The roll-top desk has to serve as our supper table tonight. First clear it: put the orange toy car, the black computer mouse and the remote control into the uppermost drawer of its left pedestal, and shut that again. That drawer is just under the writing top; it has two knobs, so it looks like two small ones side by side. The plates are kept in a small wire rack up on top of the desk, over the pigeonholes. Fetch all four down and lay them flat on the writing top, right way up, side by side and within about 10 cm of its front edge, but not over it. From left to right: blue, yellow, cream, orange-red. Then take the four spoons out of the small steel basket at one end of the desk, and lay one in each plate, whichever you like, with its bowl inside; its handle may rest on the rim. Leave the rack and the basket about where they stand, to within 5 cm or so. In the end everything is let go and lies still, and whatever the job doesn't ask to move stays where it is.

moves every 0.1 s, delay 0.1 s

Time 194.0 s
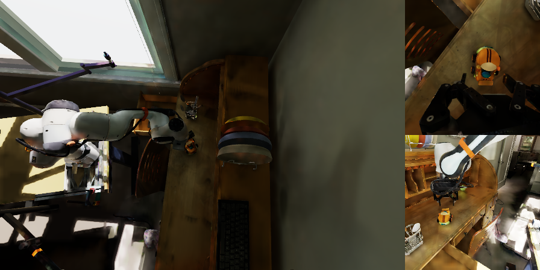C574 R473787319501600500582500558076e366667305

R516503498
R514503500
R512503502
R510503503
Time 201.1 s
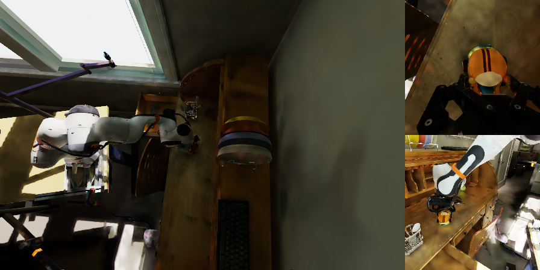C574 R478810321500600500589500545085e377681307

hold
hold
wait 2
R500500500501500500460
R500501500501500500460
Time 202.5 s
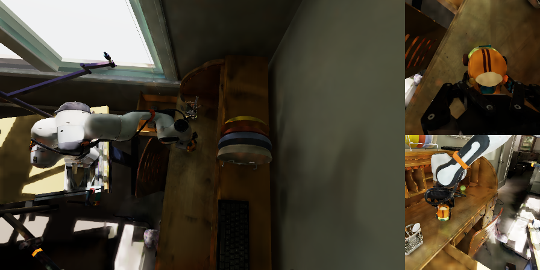C574 R474794326500600501586499551071e370672307

R449484527500484501490
R463492517500487500490
R467494517500487498490
R468494519500486497490
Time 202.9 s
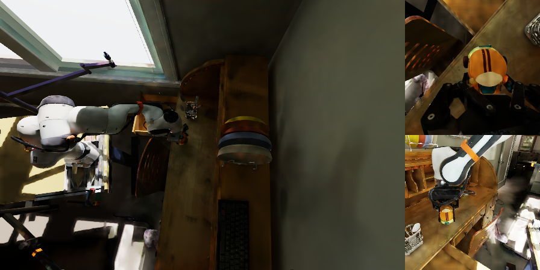C574 R460791333497600501579502561071e362663309

R465494524500484497490
R473493520500487497490
R473492522500486497490
R473492523500485497490
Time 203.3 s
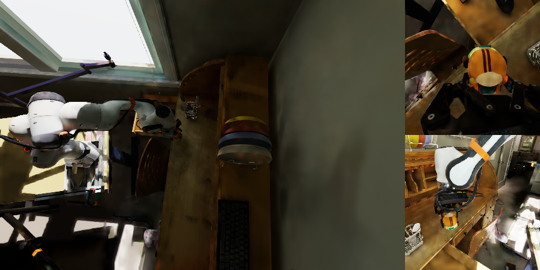C574 R450790340497600501571501571071e356659310

R470493527500483497490
R478494521500486497490
R478495524500485497490
R479495527501483497490
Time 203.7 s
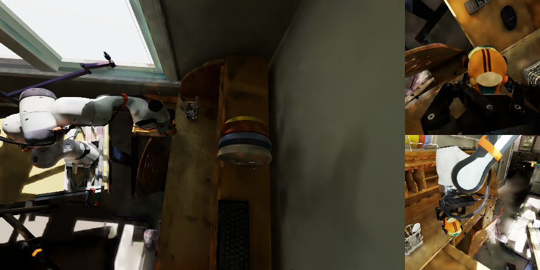C574 R440790348497600500561502580071e352656312

R479496529501482497490
R479498534501480497490
R480499537501478497490
R486499532501481496490
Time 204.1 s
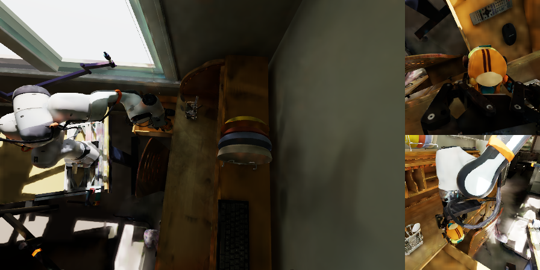C574 R432790357496600500545502589071e349654314

R489503533501480496490
R491508535501478497490
R495508530501481497490
R498519530502483498490
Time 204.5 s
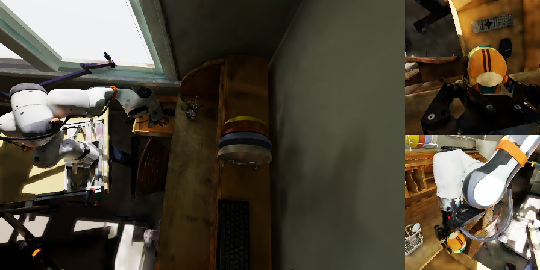C574 R426791367497600499528502596071e349654316

R501530528502485498490
R501541529502485498490
R504534523502489498490
R507538518502492499490
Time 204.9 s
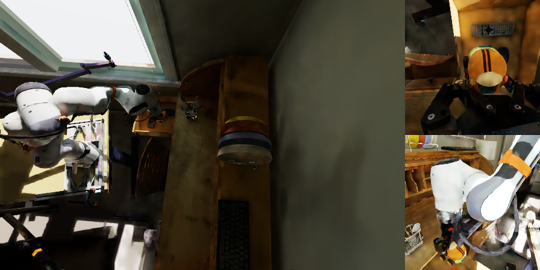C574 R422800373498600499514502599071e352657318

R512541514502494498490
R515547512502495498490
R516540512502497498490
R516543511
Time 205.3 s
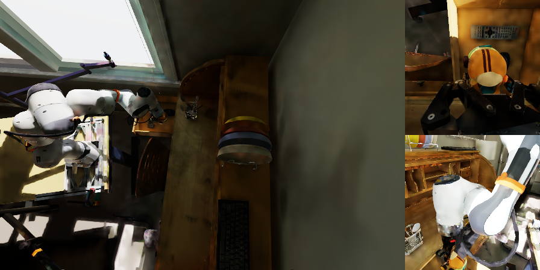C574 R421810374497600499509501600071e359663321

R517545510
R517550510
R516542509
R516544509
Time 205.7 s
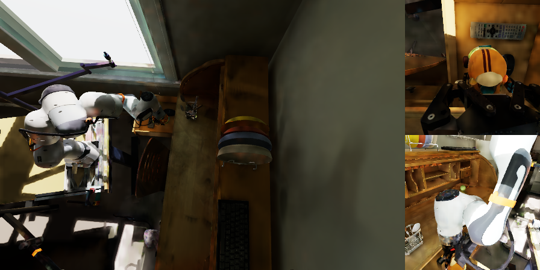C574 R421822375497600500508501600071e366670323

R517546509
R517549508
R516543508
R515541507
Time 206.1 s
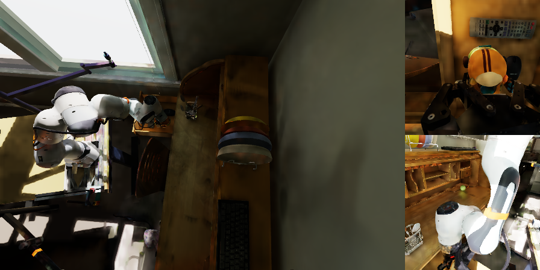C574 R422833375497600500508500600071e371677326

R516536507
R516532507500500497490
R515528507500500497490
R515525506501500497490
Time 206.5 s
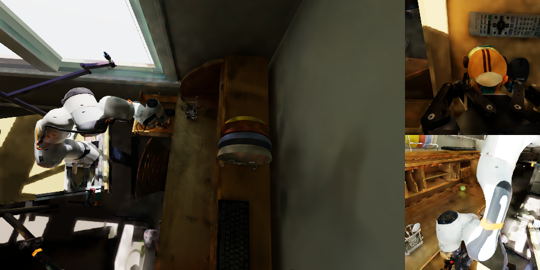C574 R422841375496600500508500600071e375684328

R514522506501500497490
R514520505501500497490
R514518504500500497490
R513517505500500497490
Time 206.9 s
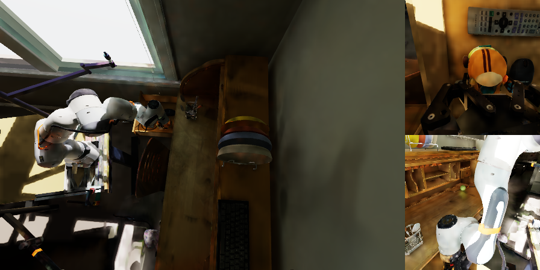C574 R423845375496600500509500600071e376687329

R513517505500500497490
R512515505500500496490
R512512504500500496490
R512510504500500497490
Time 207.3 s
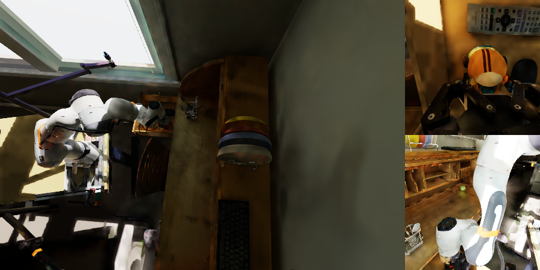C574 R423848376497600500509500600071e377689330

R512508504500500497490
R512507504500500497490
R511507504
R509507503
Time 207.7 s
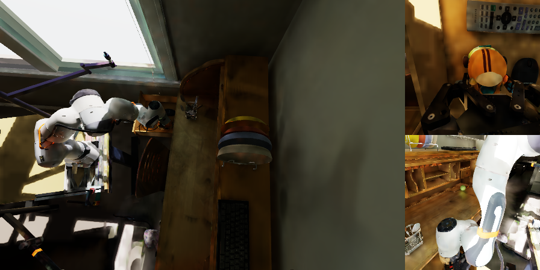C574 R425848376498600500509500600071e377690331

R506506503
R504503502
R502501500
hold
